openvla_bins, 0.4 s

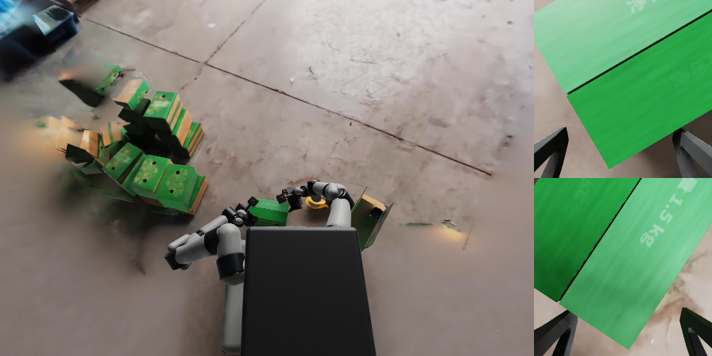R 109 144 1470, -40 56 73, -38 -82 42, 81. L -93 200 1443, 30 12 95, 76 57 -31, 82. Camera 1484, -1 -47 -88

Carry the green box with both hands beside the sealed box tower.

127 133 135 129 126 129 204 129 134 137 129 129 128 203
